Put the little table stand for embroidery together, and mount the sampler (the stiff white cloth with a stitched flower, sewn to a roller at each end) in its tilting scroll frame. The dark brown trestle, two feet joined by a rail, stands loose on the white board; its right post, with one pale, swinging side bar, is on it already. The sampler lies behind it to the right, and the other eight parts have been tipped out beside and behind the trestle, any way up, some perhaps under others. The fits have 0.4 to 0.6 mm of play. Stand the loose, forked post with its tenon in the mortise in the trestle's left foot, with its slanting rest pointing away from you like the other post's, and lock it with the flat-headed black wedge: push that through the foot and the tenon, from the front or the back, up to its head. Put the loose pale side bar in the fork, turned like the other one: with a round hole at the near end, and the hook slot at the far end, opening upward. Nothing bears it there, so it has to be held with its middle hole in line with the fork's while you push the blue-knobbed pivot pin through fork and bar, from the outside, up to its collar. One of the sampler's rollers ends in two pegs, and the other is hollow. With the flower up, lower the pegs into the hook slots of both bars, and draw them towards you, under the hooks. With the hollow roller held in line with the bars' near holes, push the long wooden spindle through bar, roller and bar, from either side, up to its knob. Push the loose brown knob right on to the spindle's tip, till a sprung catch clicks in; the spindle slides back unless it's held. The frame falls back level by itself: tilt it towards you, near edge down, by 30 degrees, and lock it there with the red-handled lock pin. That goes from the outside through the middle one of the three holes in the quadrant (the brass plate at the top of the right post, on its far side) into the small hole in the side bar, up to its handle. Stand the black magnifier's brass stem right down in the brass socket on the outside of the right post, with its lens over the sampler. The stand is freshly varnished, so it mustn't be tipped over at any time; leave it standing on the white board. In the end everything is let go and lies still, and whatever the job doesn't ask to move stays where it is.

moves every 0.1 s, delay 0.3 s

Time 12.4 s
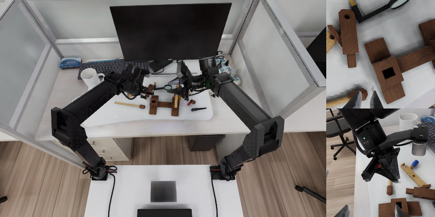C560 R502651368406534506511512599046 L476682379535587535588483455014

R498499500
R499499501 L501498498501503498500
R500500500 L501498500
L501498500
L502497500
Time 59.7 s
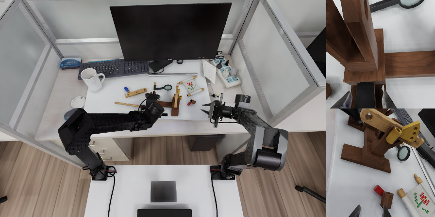C560 R546686364416533543520445581022 L484700371507565576599504488034

L499491499
L498482499
L493477498499504501500
L488479497498508503500
L481489496495514505510
L477498495494518506510
L476503497493521507506
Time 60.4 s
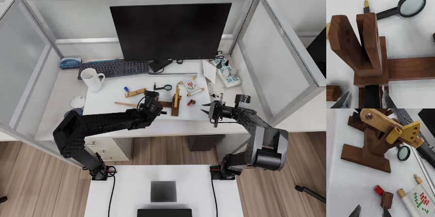C560 R546686364416533543520445581022 L482694371508564576599504486034

L479503500493522507500
L481503503493523507500
L482504504493523507500
L484502507494523507500
L486500510494524506500
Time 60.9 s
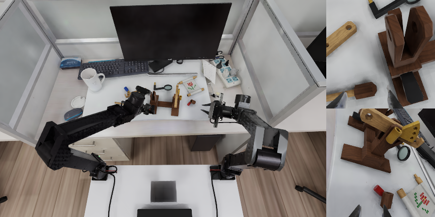C560 R546686364416533543520445581022 L471692372520572567592511462044

L487502514494524506500
L488503515493524506500
L490502517493523506500
L491502518493523506500
L496502510495516503500
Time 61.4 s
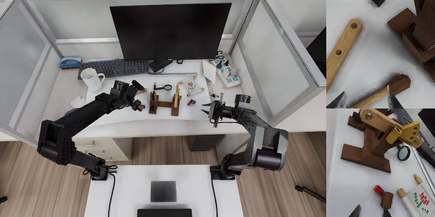C560 R546686364416533543520445581022 L461693379529580552574515435044

L498502508496514502500
L499500510496513502500
L497500512496512501500
L499500508496511501500
L501500505497509500500
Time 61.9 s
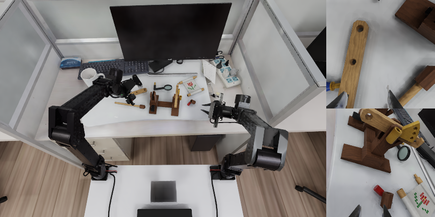C560 R546686364416533543520445581022 L457694387533586538554516418044

L502500504497507499500
L502500503497506499500
L503499503497506499500
L503499503498506499500
L502499503498506499500
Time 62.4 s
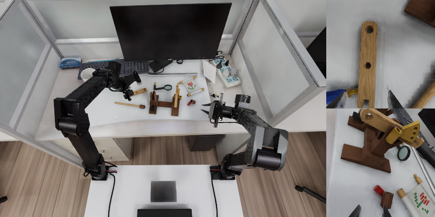C560 R546686364416533543520445581022 L455694393534589531544515411044

L503500501498504498500
L504499498498503498500
L505499497498502497500
L504498497499502497500
L504499497499501497500
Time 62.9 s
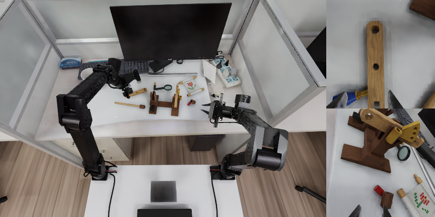C560 R546686364416533543520445581022 L454695395533590528539514409044

L504499497
L503500497
L502500497
L501500498
hold
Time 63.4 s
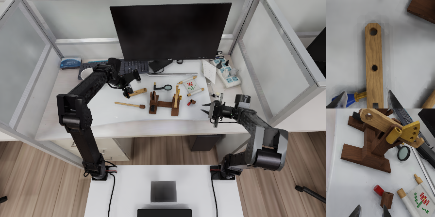C560 R546686364416533543520445581022 L455694395535590527538513408044

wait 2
L503507502
L504514504
L504514504501500501500
L504514504
L503513504
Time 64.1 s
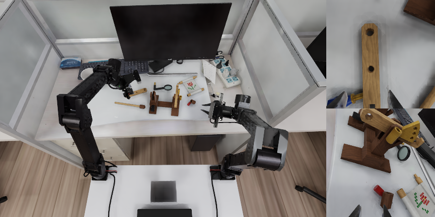C560 R546686364416533543520445581022 L456696395536589527538512408044

L502514505
L501513504
L501511504
L501510504
L502510503
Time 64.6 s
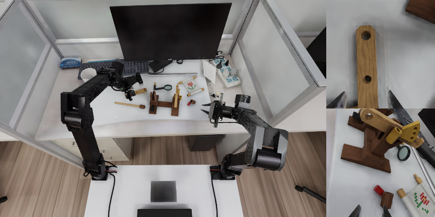C560 R546686364416533543520445581022 L457701395536589527537513408044

L502510503501500501500
L500507502
L499505502
L499503502500500501466
L499503502500500501466
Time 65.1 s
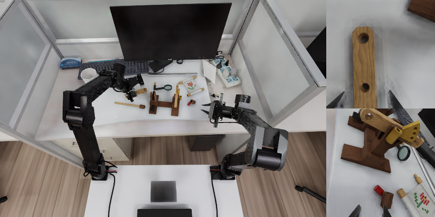C560 R546686364416533543520445581022 L458704396536589527537513408044

L499503502500500501478
L499503502500500501489
L499503502500500501488
L499503501500500501488
L498503500
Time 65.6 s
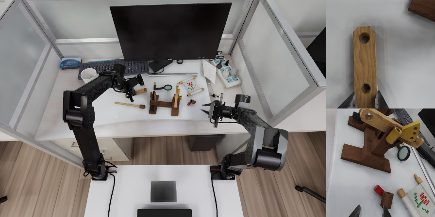C560 R546686364416533543520445581022 L459704396537589528537513408022

L498502499
L498502499
L498502499
L499502499
L499502499
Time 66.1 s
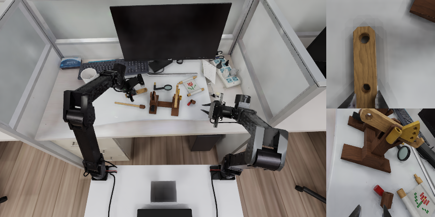C560 R546686364416533543520445581022 L459704397537589528536514408022

L499502499
L499502499
L499502499
R491488503502498502519 L499493499
R482475505504496505519 L500484499
R473458509508493509511 L503474498501502498490
R468449511509492511500 L510464499504504495490
R470452511508493510500 L516463500508507492490
R475459510507495509500 L519467499509509491490
R478463509506496508500 L521472497508510491490
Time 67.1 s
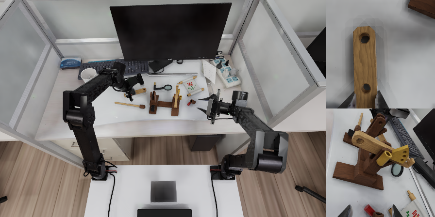C560 R539677366411525539519442580040 L458702396534590526536513408022

R486474507505497505500 L516478499507508492490
R486473507505497505500 L517477499508508492490
R482471508505496506500 L519475498509510491490
R478464509507496507500 L523472497510511490490
R486474507505498505500 L519476498508509491490
